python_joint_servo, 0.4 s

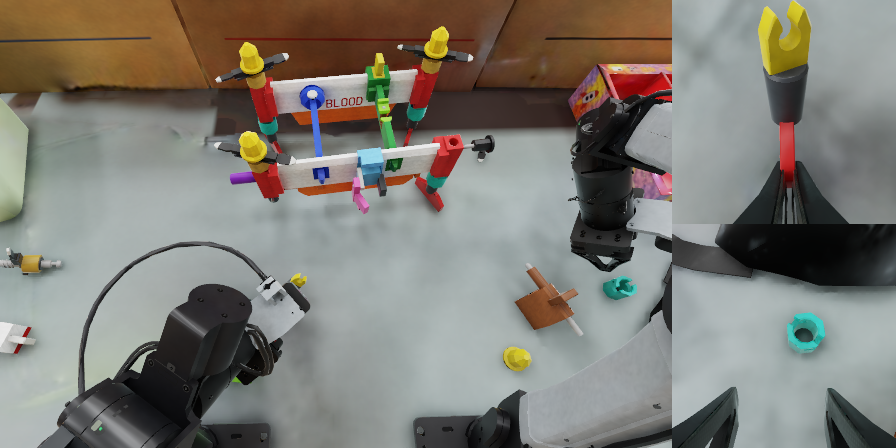R joints -24 110 74 -60 38 102, 255 -423 70, -31 -53 -79, -84 54 -3, 54. L joints -31 34 16 -34 -5 23, 180 107 62, 57 -24 -78, -70 -65 -31, 7. Camera 80 6 553, 43 -1 -90, -3 -100 0
right.servo_j([-0.413, 1.917, 1.291, -1.039, 0.655, 1.772])
right.gripper.move(0.054)
left.servo_j([-0.550, 0.600, 0.280, -0.588, -0.096, 0.397])
left.gripper.move(0.007)

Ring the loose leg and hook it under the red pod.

right.servo_j([-0.413, 1.967, 1.240, -1.045, 0.756, 1.867])
right.gripper.move(0.055)
left.gripper.move(0.000)
